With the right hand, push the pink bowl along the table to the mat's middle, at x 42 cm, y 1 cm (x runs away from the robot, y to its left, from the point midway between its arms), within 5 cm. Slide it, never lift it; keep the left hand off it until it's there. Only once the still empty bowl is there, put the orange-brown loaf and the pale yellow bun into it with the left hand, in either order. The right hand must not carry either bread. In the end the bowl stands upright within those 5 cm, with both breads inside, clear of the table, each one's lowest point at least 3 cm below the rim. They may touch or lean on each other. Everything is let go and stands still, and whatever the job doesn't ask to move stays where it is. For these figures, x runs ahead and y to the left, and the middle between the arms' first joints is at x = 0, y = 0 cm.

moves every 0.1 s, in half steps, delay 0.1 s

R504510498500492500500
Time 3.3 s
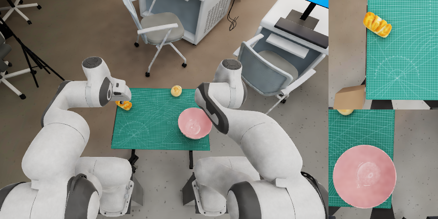C561 R562705369501600499600499500079e562619255 L440703373501600502600499497079e436619256

R507518495500484500500
R511534491500470500500
R518552486500460500500
R521564482500454500500
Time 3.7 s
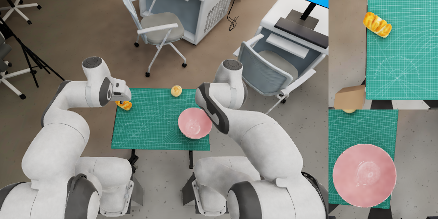C561 R563706369500600500600500508079e563619255 L440703373501600502600499497077e436619256

R521572482500450500500
R521572482499450498500
R519572483499448498500
R520572485499448498500
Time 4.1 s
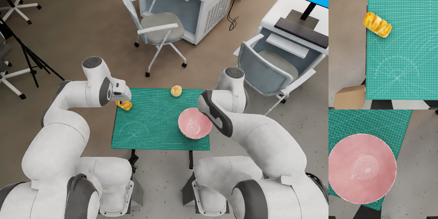C561 R566713367499600500596500528079e565619255 L440703373501600502600499497077e436619256

R520572485499448498500
R520574485499448498500
R519574483499448498500
R517574484497448499500
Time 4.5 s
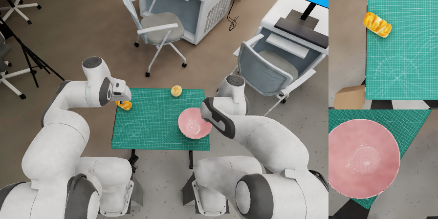C561 R570722364499600501584500554079e568618258 L440703373501600502600499497077e436619256

R517572484497448499500
R517572484497448499500
R517570484497450497500
R512556488497462497500
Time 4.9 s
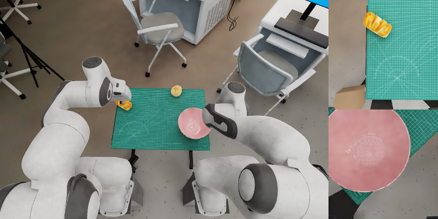C561 R573731362499600501569500573079e569616262 L440703373501600502600499497077e436619256

R510550489497466497500
R509544490499470498500
R509542490499472498500
R507540490499474498500
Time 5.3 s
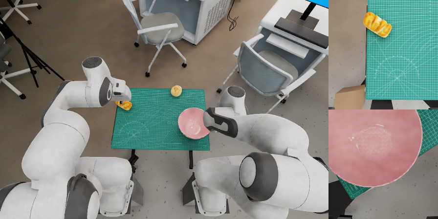C561 R575736361500600501556500583079e570615267 L440703373501600502600499497077e436619256

R505534491497480499500
R503532492497482499500
R505532491497482499500
R505534491499480498500
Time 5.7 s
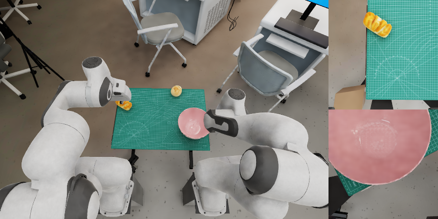C561 R576739361499600501549500587079e571614270 L440703373501600502600499497077e436619256

R504532489499482498500
R502528490497486499500e512496527
R500522491497490499500e512498523
R498518495497492499500
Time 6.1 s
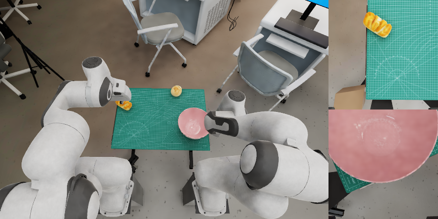C561 R576741360500600501544499590079e571614272 L440703373501600502600499497077e436619256

R498514496
R498514496
R500514496
R499512498
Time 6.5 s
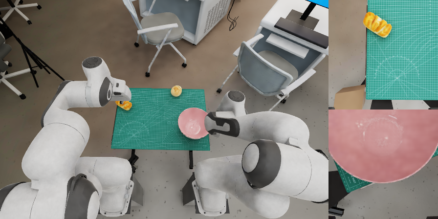C561 R576742360499600500542500591079e573614273 L440703373501600502600499497077e436619256

R499510498
R499506498
hold
hold
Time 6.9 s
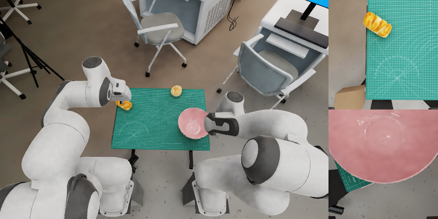C561 R576744359500600499541501591079e573613275 L440703373501600502600499497077e436619256

hold
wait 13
R505522498
R510546493
R511578491
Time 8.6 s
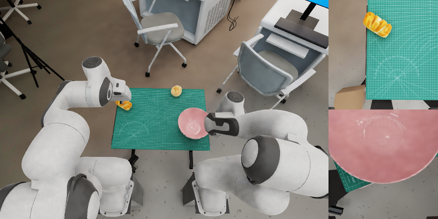C561 R576744360500600501541499591079e573613276 L440703373501600502600499497077e436619256

R513604485
R513602485493500499500
R502610490492500497500
R491612495492500497500
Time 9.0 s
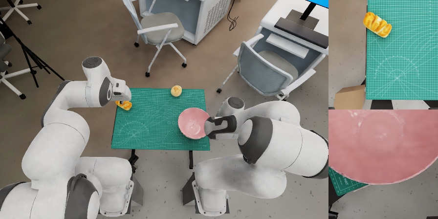C561 R578751360499600504541497591079e573612286 L440703373501600502600499497077e436619256

R470590507491500495500
R453570516492498492500e415530644
R436552528492498492500e423526608
R425538537493498494500
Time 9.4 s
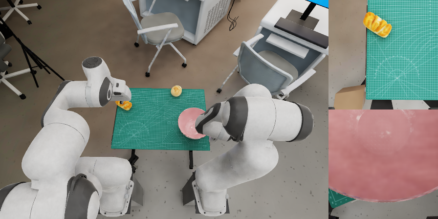C561 R574762360497600503541499591079e565614307 L440703373501600502600499497077e436619256

R427528537495500493500
R426522535496504495500
R422522532494504496500
R424522531494504496500
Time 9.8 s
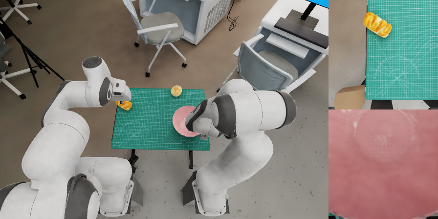C561 R563763365498600503540498592079e559615312 L440703373501600502600499497077e436619256

R424524531492504497500
R424526531492504497500
R424526531491504495500
R420528533491502495500
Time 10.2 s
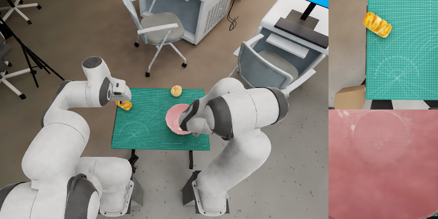C561 R553762370498600504540497592079e555616314 L440703373501600502600499497077e436619256

R418528532491502495500
R420528533491504495500
R420528533491504495500
R422528532491504495500
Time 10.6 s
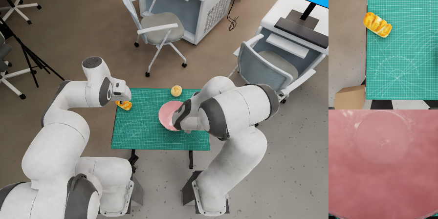C561 R543762375498600504540497592079e551617315 L440703373501600502600499497077e436619256

R442530523491504495500
R447530519491502495500
R450530515493502494500
R450528515493504494500
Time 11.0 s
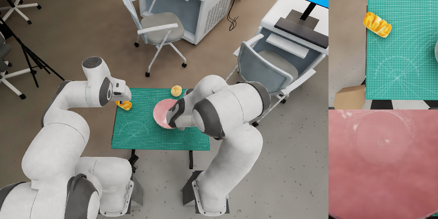C561 R534762379498600503540498592079e547618317 L440703373501600502600499497077e436619256

R455528513493504494500
R461528511493504494500
R466530508493504494500
R470530507493504494500
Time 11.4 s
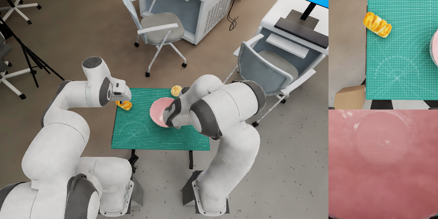C561 R529762381498600503540498592079e545619318 L440703373501600502600499497077e436619256

R470528507493504494500
R468528507494502496500
R468528507494502496500
R467530506494504496500
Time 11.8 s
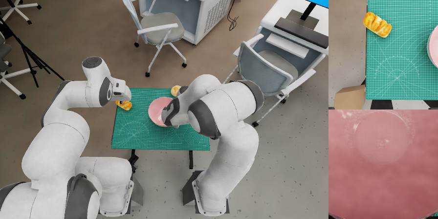C561 R527762383498600503540498592079e544619318 L440703373501600502600499497077e436619256

R473530503493504494500
R478530499493504494500
R481530497493504494500
R486530497493504494500
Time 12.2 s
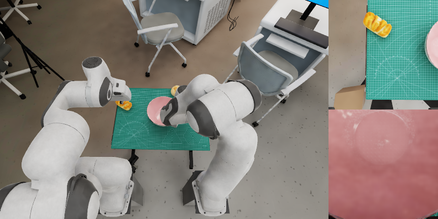C561 R525762384498600503540498592079e543620319 L440703373501600502600499497077e436619256

R488528497493504494500
R488528497494504496500
R488526499494502496500
R493520499
